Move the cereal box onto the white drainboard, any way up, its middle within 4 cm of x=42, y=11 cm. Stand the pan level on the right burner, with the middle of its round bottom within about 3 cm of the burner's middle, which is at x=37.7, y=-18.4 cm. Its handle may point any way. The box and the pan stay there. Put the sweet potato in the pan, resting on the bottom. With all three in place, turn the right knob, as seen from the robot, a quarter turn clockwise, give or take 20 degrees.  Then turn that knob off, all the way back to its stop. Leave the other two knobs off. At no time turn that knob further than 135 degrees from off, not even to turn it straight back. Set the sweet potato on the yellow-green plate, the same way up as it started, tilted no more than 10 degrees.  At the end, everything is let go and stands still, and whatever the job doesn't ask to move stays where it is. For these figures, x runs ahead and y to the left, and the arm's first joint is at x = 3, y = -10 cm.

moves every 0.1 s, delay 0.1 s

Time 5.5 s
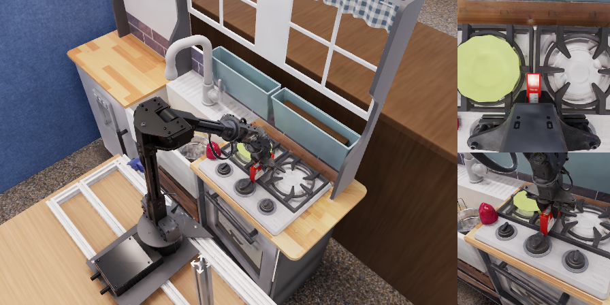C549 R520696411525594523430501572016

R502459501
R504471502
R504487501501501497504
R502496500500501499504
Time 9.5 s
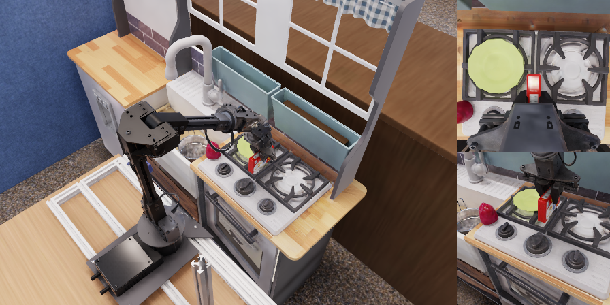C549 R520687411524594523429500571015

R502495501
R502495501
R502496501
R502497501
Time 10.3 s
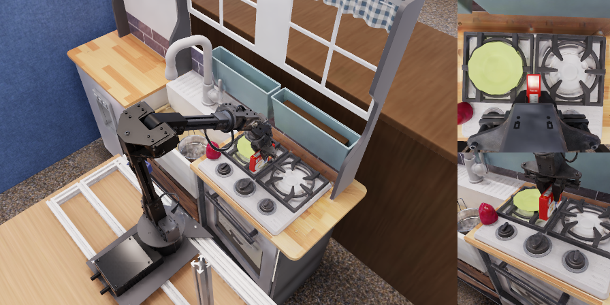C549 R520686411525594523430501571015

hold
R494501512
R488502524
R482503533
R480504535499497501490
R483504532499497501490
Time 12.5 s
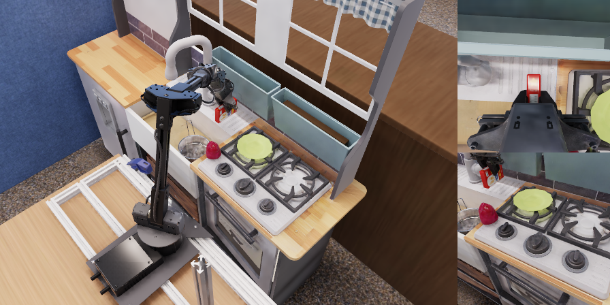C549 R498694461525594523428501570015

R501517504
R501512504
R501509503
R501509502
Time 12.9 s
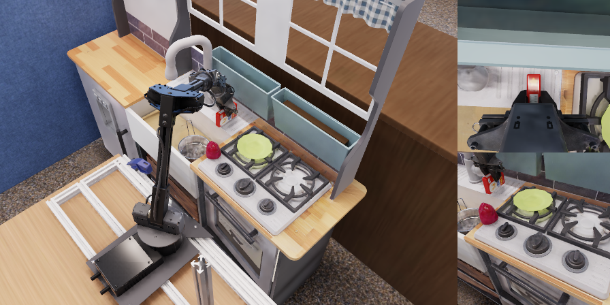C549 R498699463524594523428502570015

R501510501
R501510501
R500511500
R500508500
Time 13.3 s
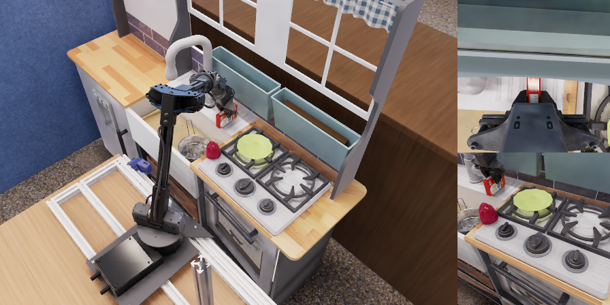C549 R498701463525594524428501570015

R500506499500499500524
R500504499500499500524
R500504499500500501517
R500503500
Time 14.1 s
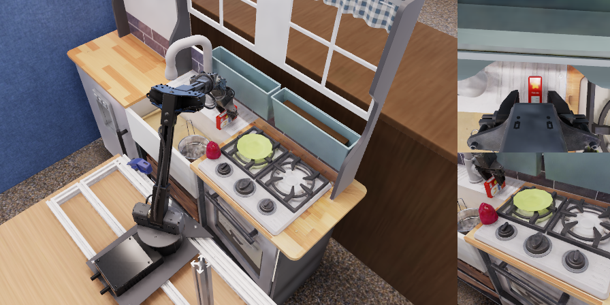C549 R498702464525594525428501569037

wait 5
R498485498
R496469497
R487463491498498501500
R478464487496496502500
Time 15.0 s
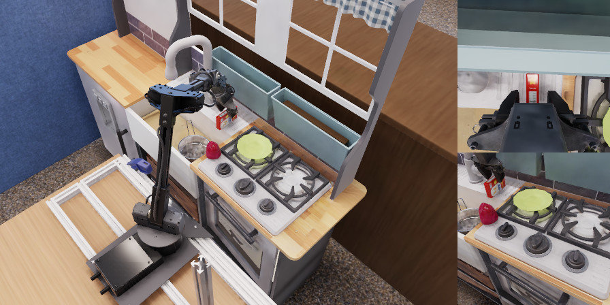C549 R498697462525594523429501570037

R469482485492494503500
R464498485489493504500
R465507484488493505500
R466508484488492505494
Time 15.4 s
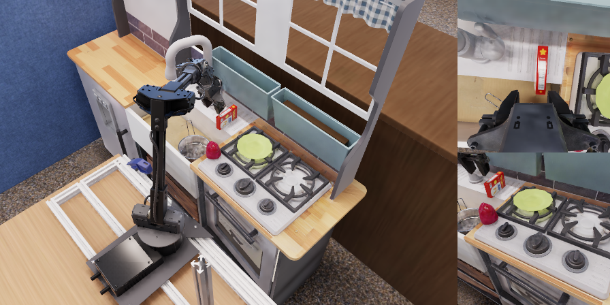C549 R487691458520597515424505565037

R465509483488492505494
R467509485489493505500
R471514487491494504500
R477517489494495502500
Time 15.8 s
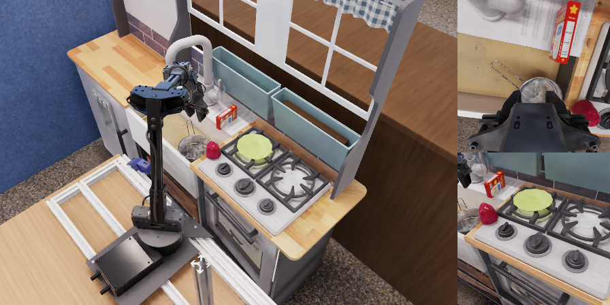C549 R475694452513599503419509558032

R481518489495497502500
R484515491496498502500
R489510494497498501500
R492509496
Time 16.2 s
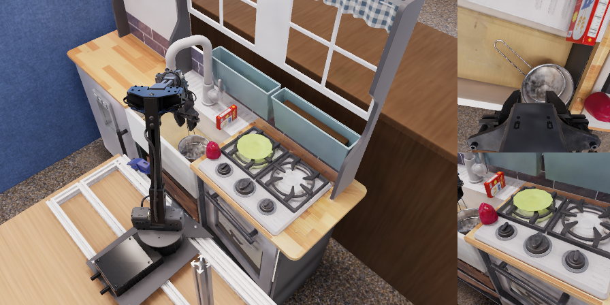C549 R469700449511599497416511552032

R494509497
R494509497
R495508497
R495508497
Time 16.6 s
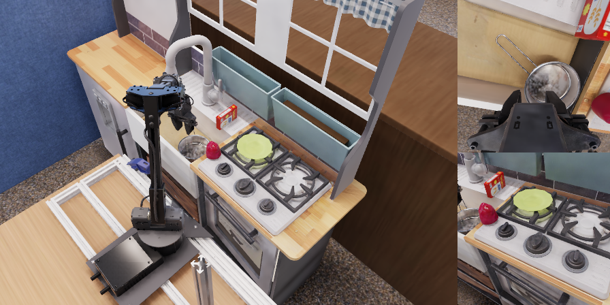C549 R467703448510599496415511551032

R495508496
R495507497
R496504497
R498502498
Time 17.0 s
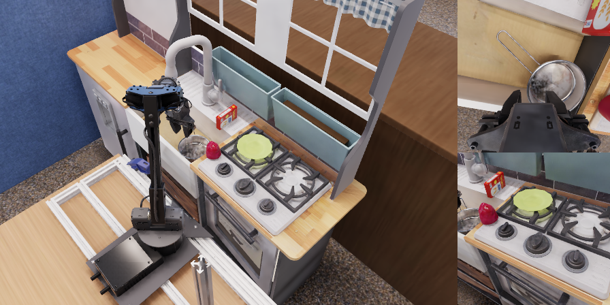C549 R465705448510599496415511551032

R498501498
R498500499
R498501499
R498500499
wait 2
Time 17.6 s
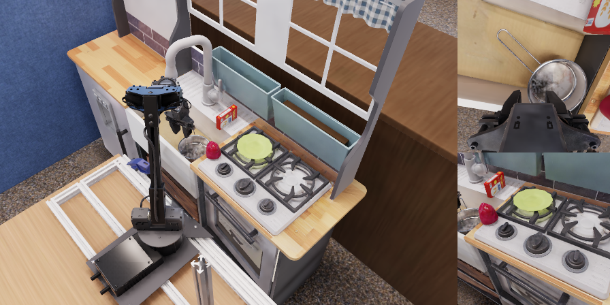C549 R465706448510599496415511552032

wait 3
R500508500
R500516500
R500522499
R500523498
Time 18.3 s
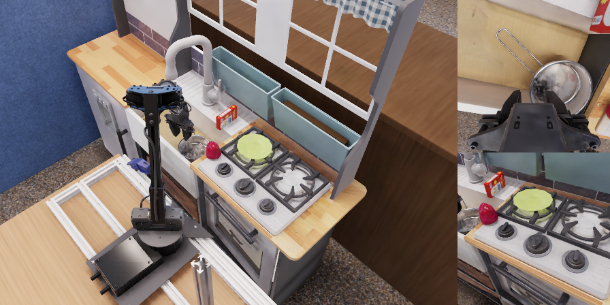C549 R465709448510599496415510552032

R501519499
R501517499
R501510500500500500468
R501503500500500499468
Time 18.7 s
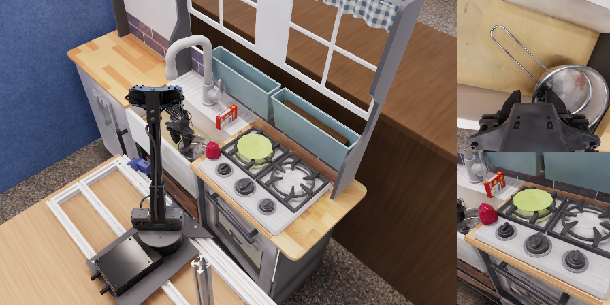C549 R464717447509599496415510552025

R501500501500500499482
R502500501500500500494
R501500501500499500494
R501500501501499499494
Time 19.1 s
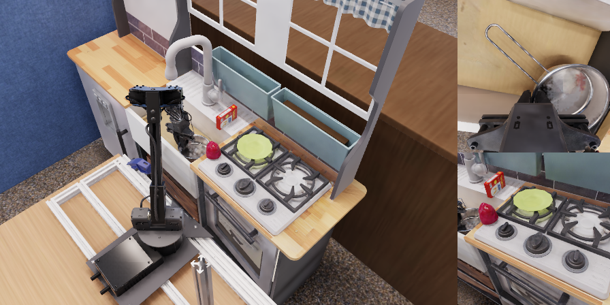C549 R464717447509599495416510553007

R501489501
R500477502
R500464503
R500454505
R499451505
R498451507
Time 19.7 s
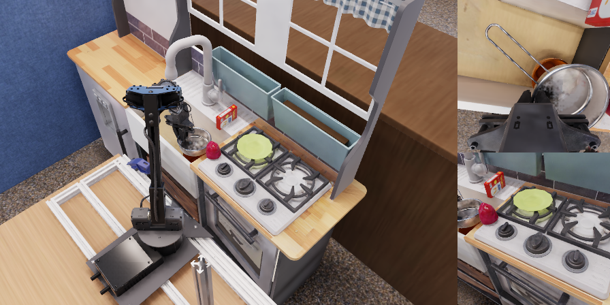C549 R465706446511599492416513553007

R498468505
R498486504
R499496502
R499496501
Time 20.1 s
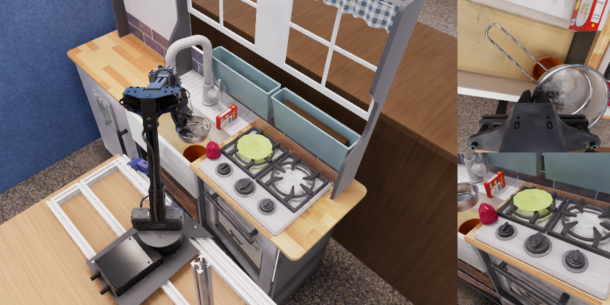C549 R465696447511599494417512554007

R499496501
R499496501
R499496502
R499498501
hold
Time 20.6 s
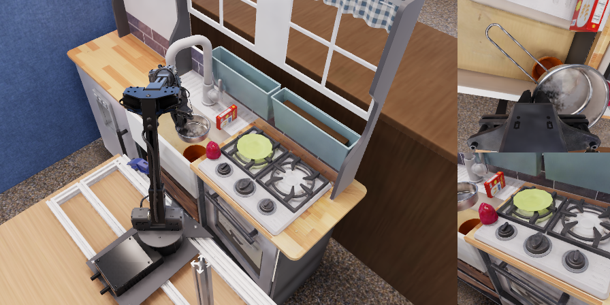C549 R465696448511599494416512554007

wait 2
R504487496500494500494
R508474493500488500494
R519469485500485500494
R528471478500484500494
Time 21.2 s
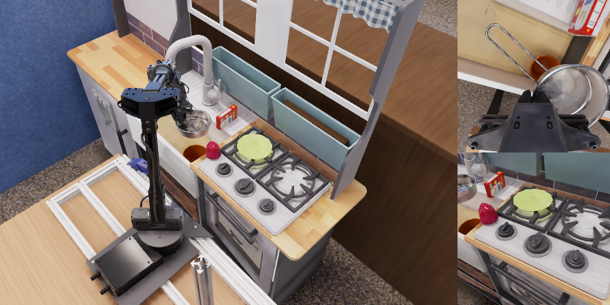C549 R465689446511599496409511540007

R532480476501486500494
R535492473500489499494
R531498476500491499494
R530500478500491499494
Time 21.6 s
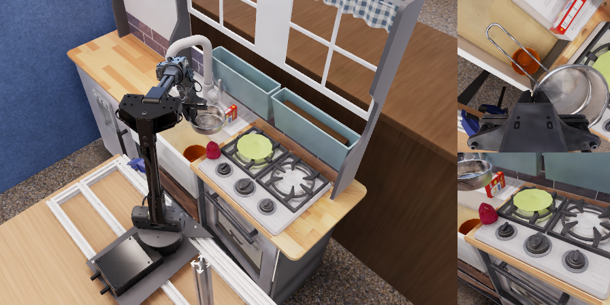C549 R475681437511599498402511518007

R532501477500489500494
R529503478500491500494
R531503478501492499494
R531503477500489499494
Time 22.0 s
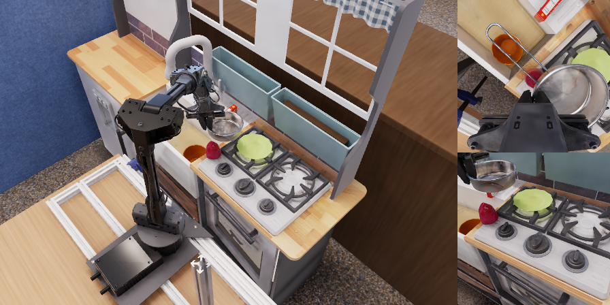C549 R486681429511599500401511500007

R529503478500491500494
R529504479500492500494
R531505478500491500494
R531506477500491500494
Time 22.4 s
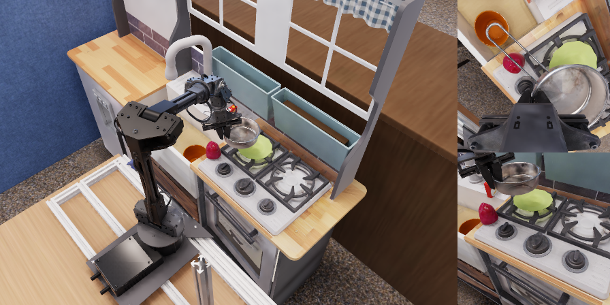C549 R497682422512599501402512482007

R532506476500492500494
R533507477500492500494
R533507477500492500494
R533507477500491500494
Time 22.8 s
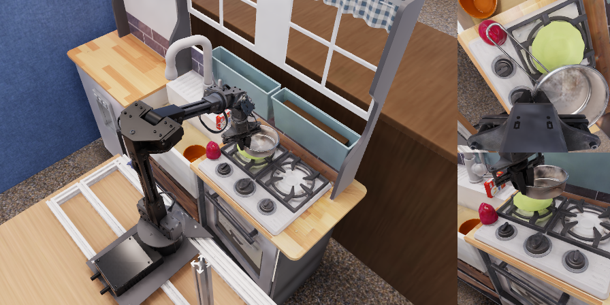C549 R509683414512599504407512465007

R533508477500490500494
R531509478500492500494
R531511478500492500494
R531511480500491500494
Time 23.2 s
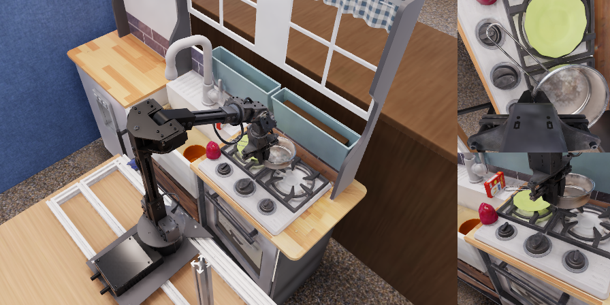C549 R520686405510599504415511448007

R529511481500492500494
R520516487
R512519491
R507519494
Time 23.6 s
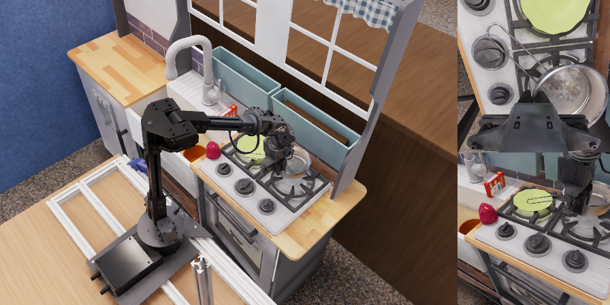C549 R529690400510599506421511440007

R505516495
R503514495
R503511496
R502510496
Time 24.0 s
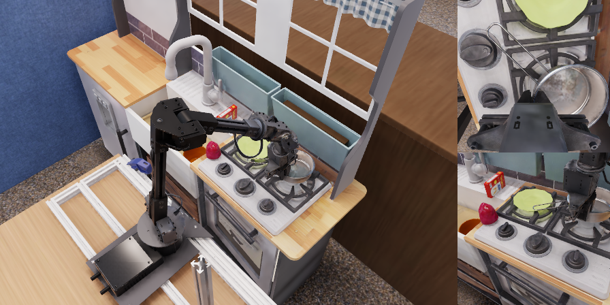C549 R531694400511599506421513440007

R501511496
R500512496
R500512497
R500510497
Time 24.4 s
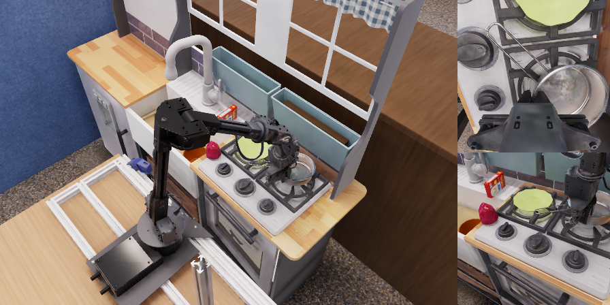C549 R532696400511599507421513440007

R500507497500501501520
R500505497500501501520
R500505496499501501515
R499504496
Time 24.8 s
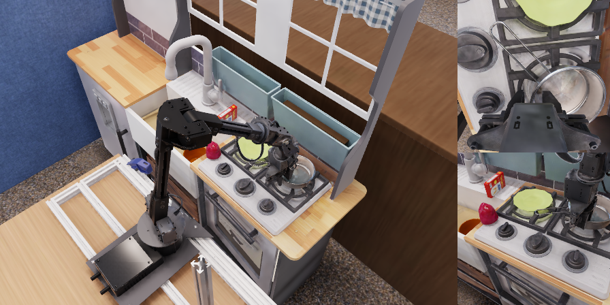C549 R532697400511599507421513440025

R499504497
R500504497
R500503498
R499502499
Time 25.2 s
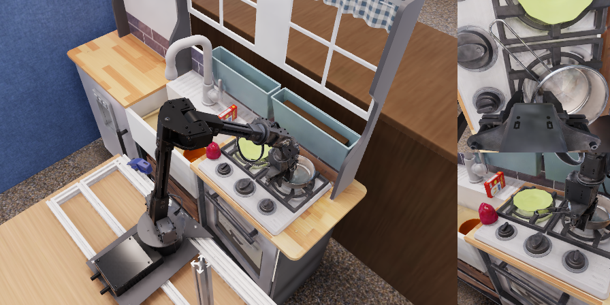C549 R532698399511599507421512440026

R500500499
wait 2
R500484500
R499468500
R497463503501502499500
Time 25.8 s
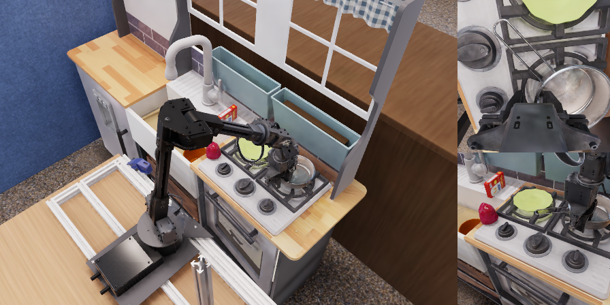C549 R530697399508600505421509440026

R496464507502504498500
R490475510502511499500
R486485513503517500500
R480492516503518501507
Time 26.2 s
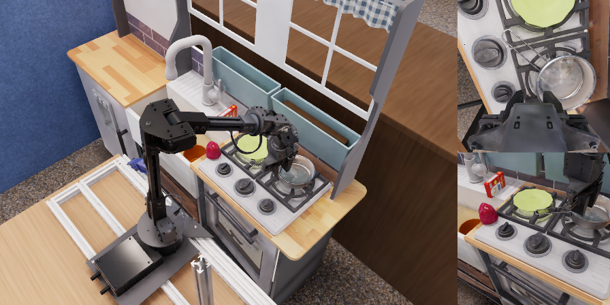C549 R529686399509599507413511452026

R477495517503518501507
R475497518503517501508
R475498517503517501505
R476498517503517501506
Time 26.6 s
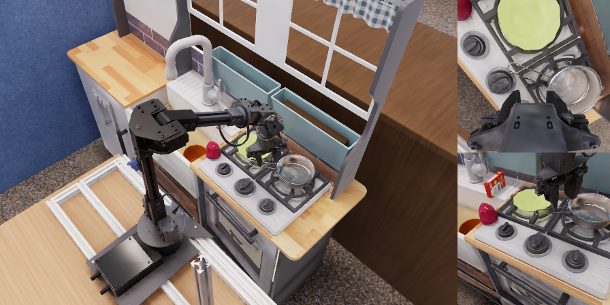C549 R521685406509599508403510480035

R477498517503517501500
R477498517503517501505
R476498516503517500500
R476498516503517500505
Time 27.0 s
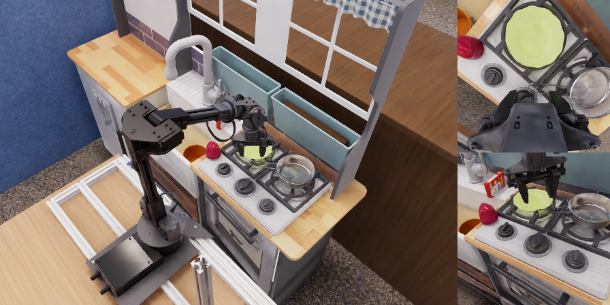C549 R512685412509599510401508509042

R476498517503516501500
R477498517503516501506
R477498516503517500500
R476499516503517500506
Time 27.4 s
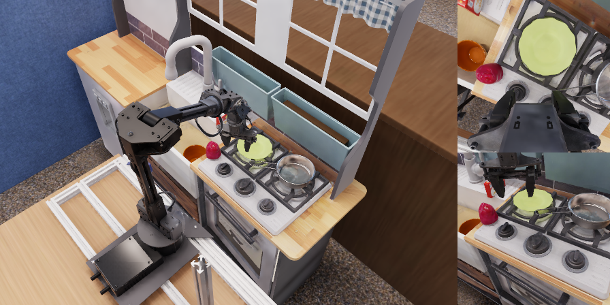C549 R503685418509599512407504537048

R475500516503516501500
R484499511502508500500
R487502509501506500500
R487504509501509500500
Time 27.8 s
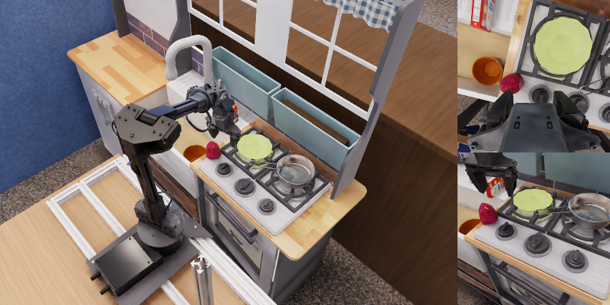C549 R496685423511599514417501555053

R486504509501508500500
R491503506501504500500
R493504504
R493504504
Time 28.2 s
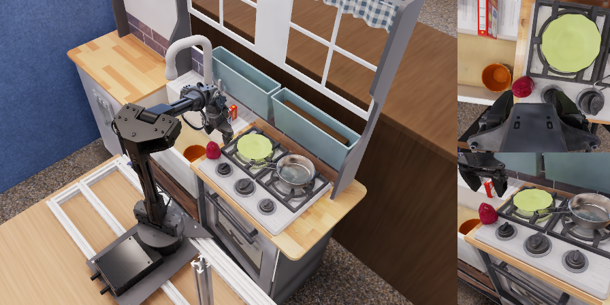C549 R492686426511598515423499563053

R492505504
R493505504
R494505504
R494504504
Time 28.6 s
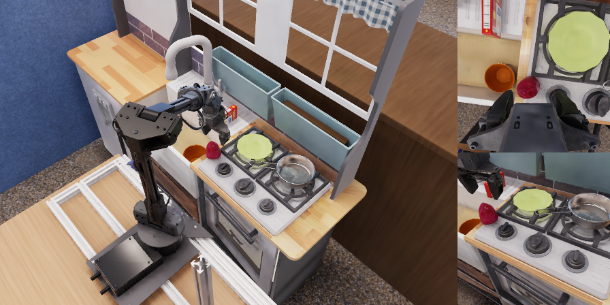C549 R490688428511598515423499563053

R495503503
R496501501
R498501501
hold
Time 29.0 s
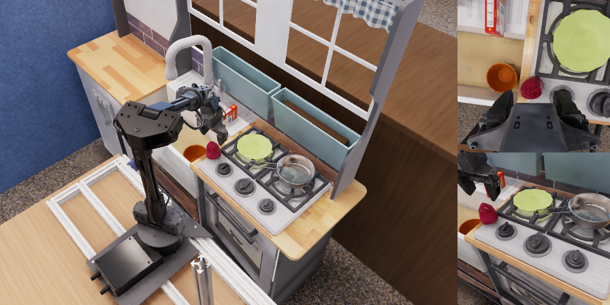C549 R489689428511598515422499563053

hold
hold
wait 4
R500508500
R500517500
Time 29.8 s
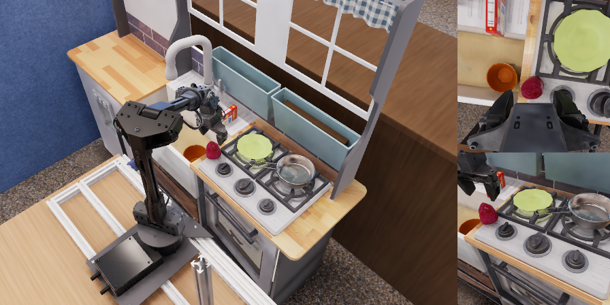C549 R489689429512598515422500563053

R499523498
R499525498
R499522498
R499520498
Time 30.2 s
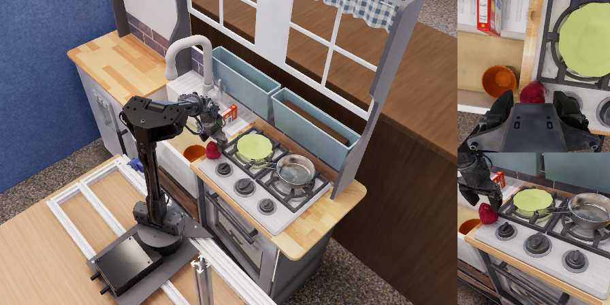C549 R489697429512598516422499563053

R500511498499500500494
R500505498499500500494
R500501500499500500488
R500500499499500500488
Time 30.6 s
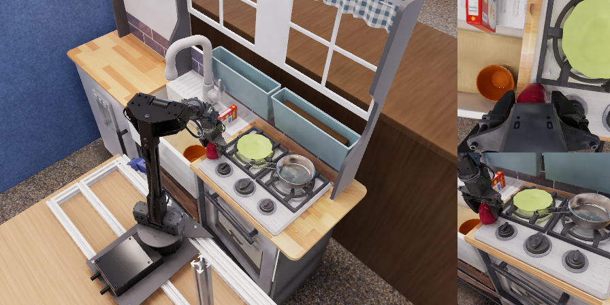C549 R489701429512598515422500563046

R500500499500500500488
R500500500500500500488
R500500499500500500488
R500499500500500500488
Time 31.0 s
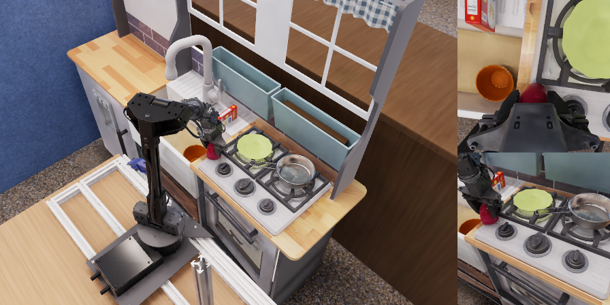C549 R489701429512598515422500563036

R500500500500500500488
R500500500500500500494
R500500500500500500494
R500488501500500500494
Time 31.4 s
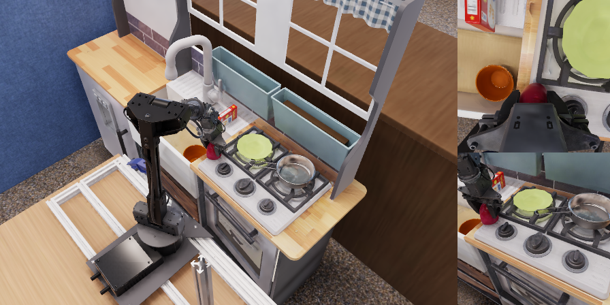C549 R489701429512598515422500563035

R500477502500500500504
R501465503
R501456506
R501470505
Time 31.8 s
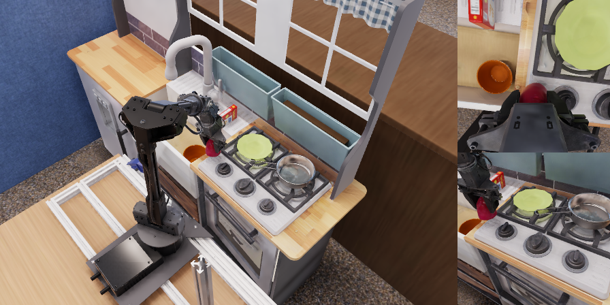C549 R489694427512599511423502564035

R500487505
R499497502
R499498502
R499498502
R499498501
